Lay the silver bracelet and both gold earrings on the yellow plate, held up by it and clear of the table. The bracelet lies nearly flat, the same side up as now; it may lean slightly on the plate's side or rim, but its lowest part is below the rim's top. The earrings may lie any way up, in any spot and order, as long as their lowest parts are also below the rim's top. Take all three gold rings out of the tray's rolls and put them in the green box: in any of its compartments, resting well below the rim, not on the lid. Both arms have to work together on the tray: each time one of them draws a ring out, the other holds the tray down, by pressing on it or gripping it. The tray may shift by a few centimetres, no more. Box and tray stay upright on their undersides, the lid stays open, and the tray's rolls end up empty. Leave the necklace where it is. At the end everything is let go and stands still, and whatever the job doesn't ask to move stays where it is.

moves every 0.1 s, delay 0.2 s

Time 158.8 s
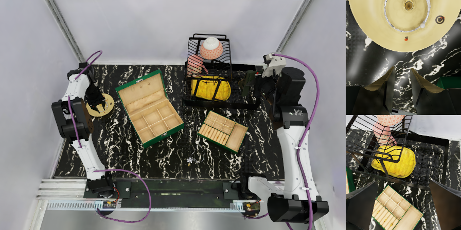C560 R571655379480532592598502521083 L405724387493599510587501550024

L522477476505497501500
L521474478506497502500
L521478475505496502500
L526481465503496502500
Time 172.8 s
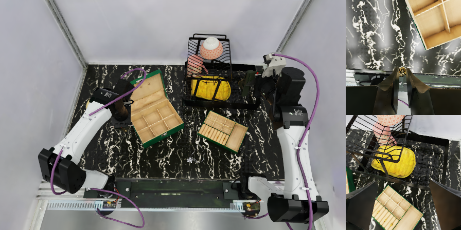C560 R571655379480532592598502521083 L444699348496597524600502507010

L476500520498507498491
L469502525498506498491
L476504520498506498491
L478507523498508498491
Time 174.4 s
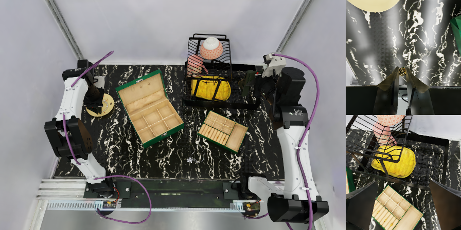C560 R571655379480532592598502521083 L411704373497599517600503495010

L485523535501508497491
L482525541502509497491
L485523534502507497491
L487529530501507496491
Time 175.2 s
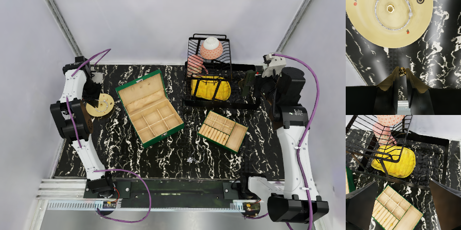C560 R571655379480532592598502521083 L400717389499599514599503486010

L497530520502503496491
L499529522504503497491
L500529520503503497491
L500527518503502496491
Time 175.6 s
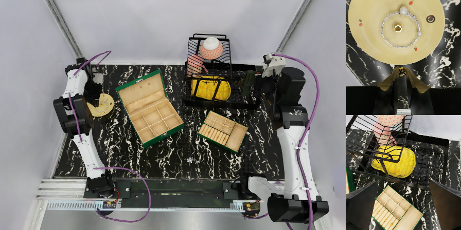C560 R571655379480532592598502521083 L397725395499599512599502484010

L501524515502502496491
L501521513503502496491
L502519512503502496491
L502518511503502497491
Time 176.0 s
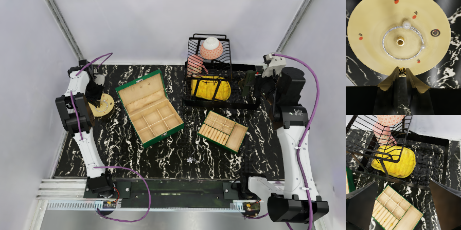C560 R571655379480532592598502521083 L396730397500599512599503484010

L502521509502502496491
L503524507501502496491
L503524505500502496491
L504522503500502496491
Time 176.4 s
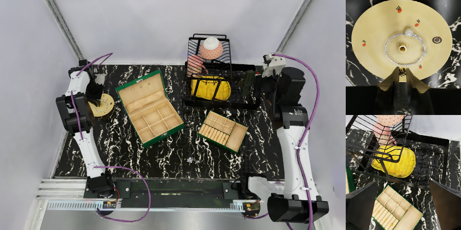C560 R571655379480532592598502521083 L396731399499599515599504484010

L504519501499502496491
L504518500499502496491
L505518499498502495491
L505518499498502495491
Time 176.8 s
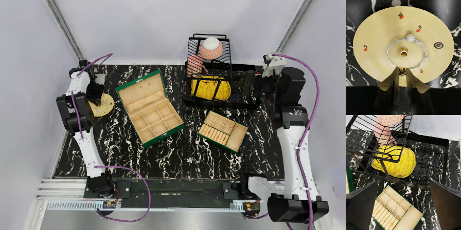C560 R571655379480532592598502521083 L395732401499599517599504484010

L505518499498502495491
L505518499499502496491
L505517499499502496491
L504515499499502496491
L503513499499502496491
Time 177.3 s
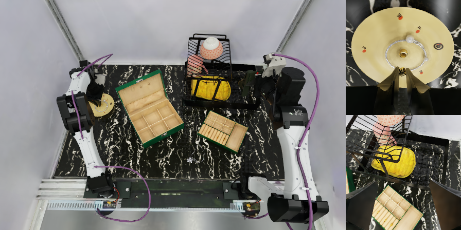C560 R571655379480532592598502521083 L396733401499599516599503484010

L503513499499502497491
L503512499499501497491
L502512499499501497491
L503512499499501497491
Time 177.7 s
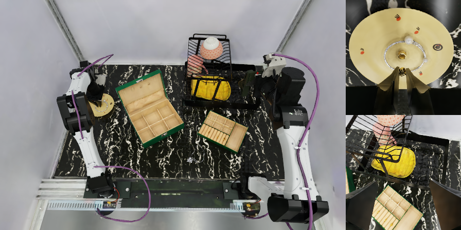C560 R571655379480532592598502521083 L396734401500599516598503483010

L503512499499501497491
L502512499499501497491
L502512499499501497491
L503512499499501497491
L503512499499501497491
L502512499499501497491
L503516499499501497491
L503521498499501497491
L503521498499501497491
L503519498499501497491
L503515499499501497514
L503513500499501497512
L503512499499501497511
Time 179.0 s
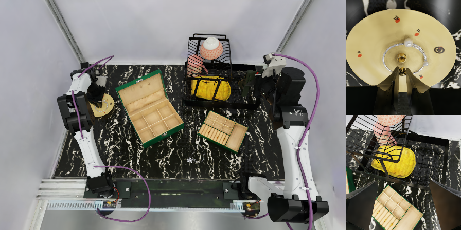C560 R571655379480532592598502521083 L396736400500599516598503483011

L503512499499501497500
L503511499499501497500
L503511499499501497500
L503497499499501497500
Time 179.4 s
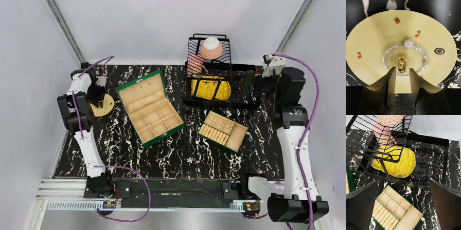C560 R571655379480532592598502521083 L396736400500599516598502483022

L502483499499501497500
L504469495504500494500
L506459491509500491500
L508461487510499489500
L510453483514499487500
L514451484517499486500
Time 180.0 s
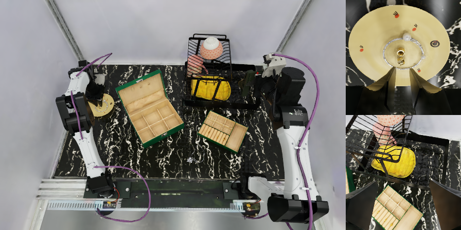C560 R571655379480532592598502521083 L397731399503598517599499484022

L516461485515499486500
L522464487515500487500
L528467489516500487500
L531473487514501488500
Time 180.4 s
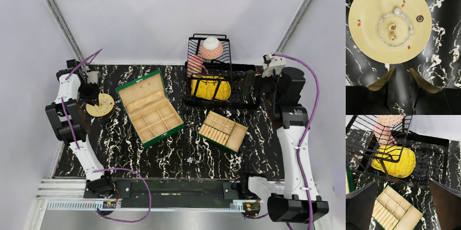C560 R571655379480532592598502521083 L399718393512595529599492486022

L536474485513501489500
L539474488513502490500
L544478486512502490500
L537484492510502492500
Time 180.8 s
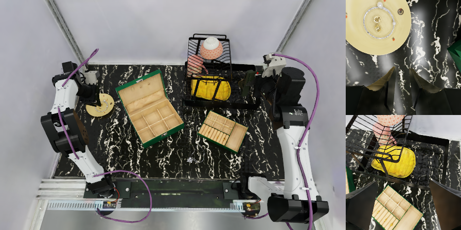C560 R571655379480532592598502521083 L405711386519590538598486485022

L538485492510502492500
L539486491510502492500
L545486486510502491500
L537486490509502492500
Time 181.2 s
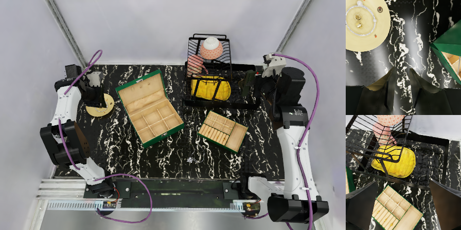C560 R571655379480532592598502521083 L415706381524587544597482483022

L537484492510502492500
L538487492510502492500
L545490486509502491500
L537491490508502492500
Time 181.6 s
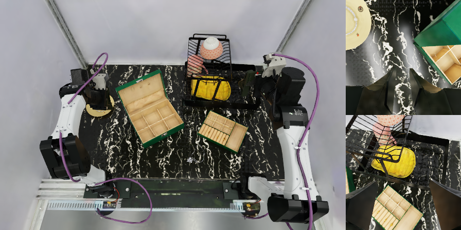C560 R571655379480532592598502521083 L424702376528582549596480480022

R497508498497503500500 L537489493509501492500
R494516495493505501500 L538491495510501492500
R491524493490508502500 L547495490509502491500
R495523493491507502500 L536494493508501493500
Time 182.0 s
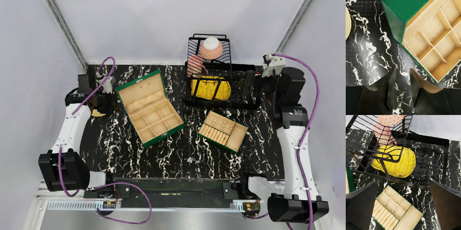C560 R571655379480532592598502521083 L435700371533578553594477477022

R497530492488510502500 L534493497509500493500
R497533490487512502500 L535495499509499493500
R492538488484513502500 L543499495509499493500
R495533490487511501500 L535498497508500494500
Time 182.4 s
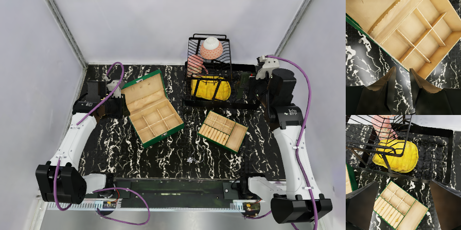C560 R567660377483538591599504516083 L446699367539573556592473472022

R499534490486513501500 L533495500509497493500
R500537490485514501500 L534496502510494493500
R495542489483515501500 L543500499510494492500
R497536490486512501500 L535498500508495493500
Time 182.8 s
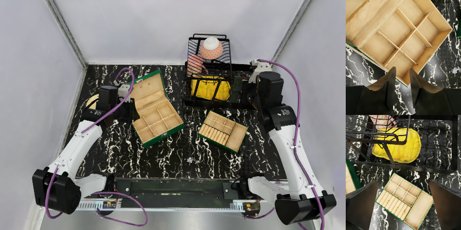C560 R564667375489547588599507508083 L457699363542569559590471469022

R498537489485513500500 L533497505509493491494
R499537488485514500500 L534496506510492491494
R495540487484514500500 L543500503510492490495
R497534489486511500500 L535498502509495491500
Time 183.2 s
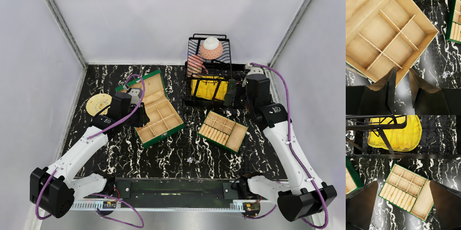C560 R561675373496557582600510499083 L469701360544565562590469469019

R498536488486512500484 L534498506509493490500
R497537486485513500484 L535501508509492490500
R492543484483513500488 L544505504509492490500
R495537486485510499500 L536504503507494492500
